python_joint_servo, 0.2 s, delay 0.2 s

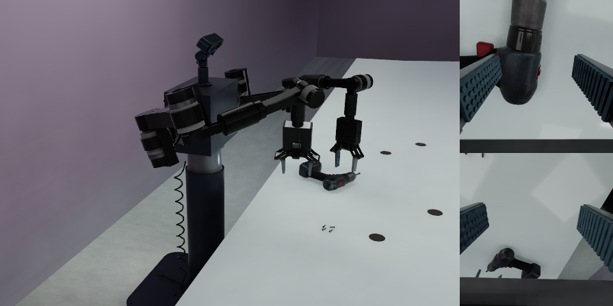R joints 19 56 -79 118 91 132, 450 -136 190, -4 32 -95, -99 -11 1, 81. L joints -10 75 -46 85 -98 83, 580 228 90, 0 0 -100, 90 -43 0, 70. Torso joints 81. Base. Camera 761 -1741 853, -31 89 -34, 94 33 0
right.servo_j([0.331, 0.970, -1.381, 2.059, 1.593, 2.303])
right.gripper.move(0.081)
left.servo_j([-0.174, 1.316, -0.807, 1.479, -1.719, 1.454])
left.gripper.move(0.070)
torso.move(0.081)
base.move(0.000, 0.000, 0.000)

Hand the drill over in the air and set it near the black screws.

right.gripper.move(0.084)
left.servo_j([-0.174, 1.220, -0.885, 1.484, -1.718, 1.505])
left.gripper.move(0.069)
base.move(0.000, 0.000, 0.002)
